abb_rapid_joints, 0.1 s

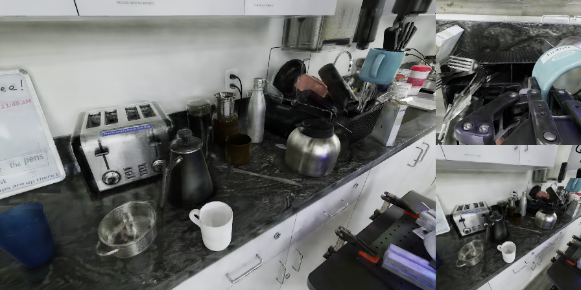R joints -5 -41 -11 -139 -7 102 -15, 337 -117 334, 5 -1 -100, -2 100 -1, 10. Camera 45 633 434, 75 -44 -49, -52 -85 -3
MoveAbsJ [-4.7,-40.5,-11.2,-138.6,-7.0,102.2,-14.8], vmax, fine, tool0;
g_MoveTo 10.3;

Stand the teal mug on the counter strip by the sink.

MoveAbsJ [-6.9,-32.3,-15.4,-131.4,-11.0,101.8,-19.2], vmax, fine, tool0;
g_MoveTo 0.0;
